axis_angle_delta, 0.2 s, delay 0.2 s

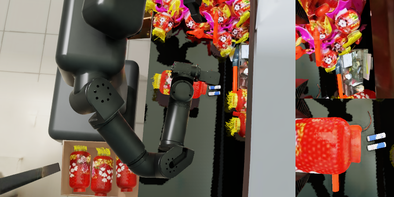R 293 -39 116, 2 10 -99, -7 -99 -11, 88. L 375 235 222, 61 -10 -79, -14 -99 1, 94. Camera 186 -484 1554, -2 25 -97, 100 8 0

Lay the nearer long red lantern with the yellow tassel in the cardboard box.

right position: -2.0 -11.3 0.2; rotation: -0.70 -0.17 0.69 1.7; gripper: 6.1
